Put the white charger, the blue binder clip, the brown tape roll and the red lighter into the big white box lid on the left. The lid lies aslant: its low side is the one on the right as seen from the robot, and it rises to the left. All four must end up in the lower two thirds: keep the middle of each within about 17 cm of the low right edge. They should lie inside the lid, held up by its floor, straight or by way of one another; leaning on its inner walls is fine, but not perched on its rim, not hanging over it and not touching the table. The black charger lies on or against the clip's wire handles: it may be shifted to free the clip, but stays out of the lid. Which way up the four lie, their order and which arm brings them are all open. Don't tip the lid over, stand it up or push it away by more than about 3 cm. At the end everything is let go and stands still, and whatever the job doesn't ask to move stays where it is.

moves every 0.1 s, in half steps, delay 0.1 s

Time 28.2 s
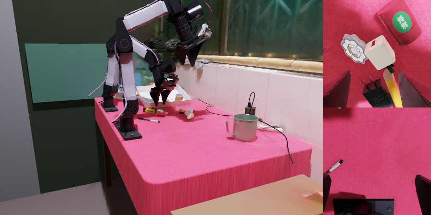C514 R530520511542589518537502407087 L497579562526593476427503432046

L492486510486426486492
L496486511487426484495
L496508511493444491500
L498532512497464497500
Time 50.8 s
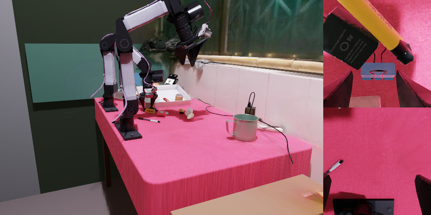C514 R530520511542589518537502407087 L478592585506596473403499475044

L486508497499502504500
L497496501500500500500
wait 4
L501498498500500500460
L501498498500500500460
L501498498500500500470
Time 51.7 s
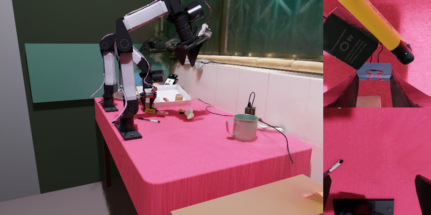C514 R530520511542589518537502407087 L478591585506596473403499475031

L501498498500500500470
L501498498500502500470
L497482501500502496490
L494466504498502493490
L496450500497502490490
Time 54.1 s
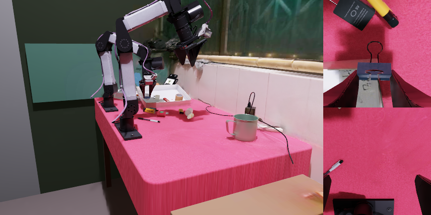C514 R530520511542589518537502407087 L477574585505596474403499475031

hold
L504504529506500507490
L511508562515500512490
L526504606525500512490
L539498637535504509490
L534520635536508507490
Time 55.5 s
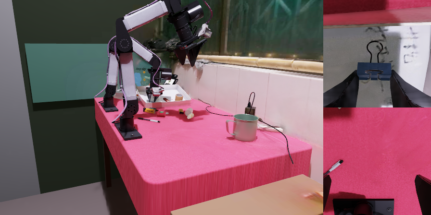C514 R530520511542589518537502407087 L483588611494600495404493472031

L482528513505504504490
L482528513504504506518
L482526513504504506518
L482526513504504506515
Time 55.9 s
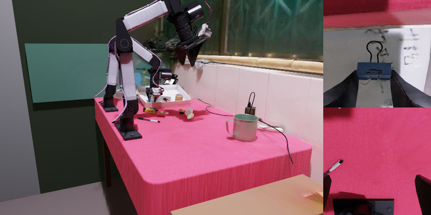C514 R530520511542589518537502407087 L482588611493600494404492472044

L491528514505504504500
L491528514505506504500
L491528514505506504500
L490528515505506504500
L503512514506506496500
L518498513506506490500
L517498513506506490500
L508498514505504493500
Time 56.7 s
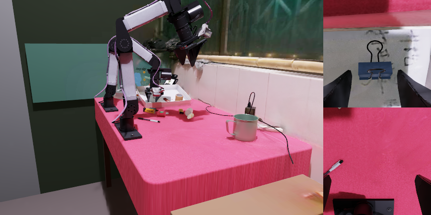C514 R530520511542589518537502407087 L485588611497600494404496472046

L500498511505504498500
L500498511505504498500
L500498511505504498500
L500498511505504498500
L500498511505504498500
L500498511505504498500
L500500511
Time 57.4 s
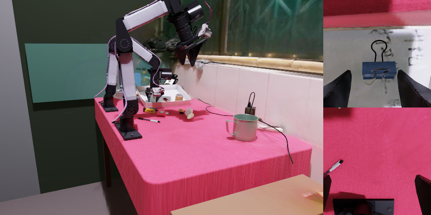C514 R530520511542589518537502407087 L485588612497600496404496473046

L499500508
L496500505
L494500504
L494500504
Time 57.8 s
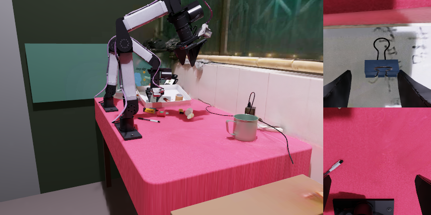C514 R530520511542589518537502407087 L485588612498600497403497474047

L495500502
L495500502
L495500502
L495500502
L494500504
L495500502
L497498503
L497498503
L499470491
L500440478499502502500
L501394496499500497512
L511360517499498491512
L500360551500498489527
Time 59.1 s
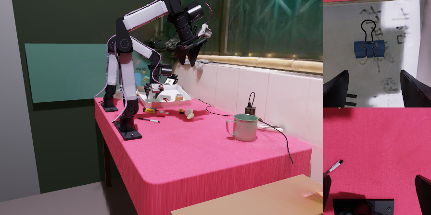C514 R530520511542589518537502407087 L482575612493600497404492474058

L490374577500500489521
L485410572499502491519
L493432553501508492508
L503460525500508494505
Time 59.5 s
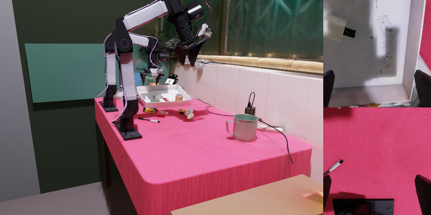C514 R530520511542589518537502407087 L480559624496600496404495471085

L509476510500508494500
L508486501500504496500
L504488500
L504488500
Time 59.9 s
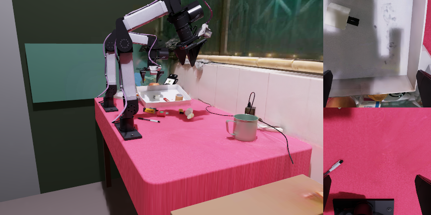C514 R530520511542589518537502407087 L480557625497600496404496474085

L504488500
L504488500
L504488500
L503490499
L501494498
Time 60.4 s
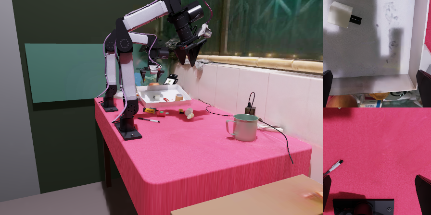C514 R530520511542589518537502407087 L481556625498600497404497474085

hold
hold
hold
hold
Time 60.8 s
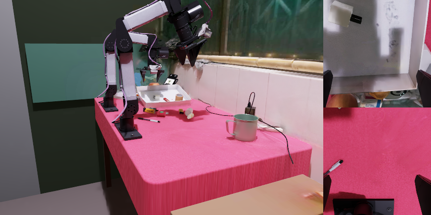C514 R530520511542589518537502407087 L481556625498600497404497474085

hold
hold
hold
hold
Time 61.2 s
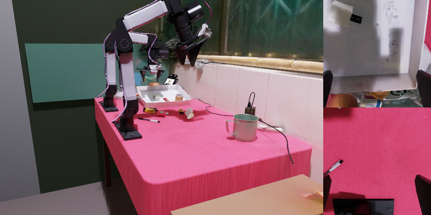C514 R530520511542589518537502407087 L481556625498600496404498474085

hold
hold
hold
hold
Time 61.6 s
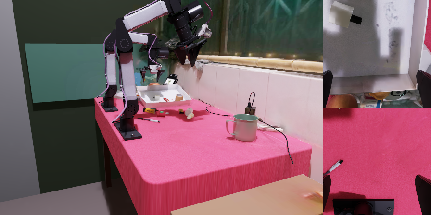C514 R530520511542589518537502407087 L481556625498600496404497474085

done
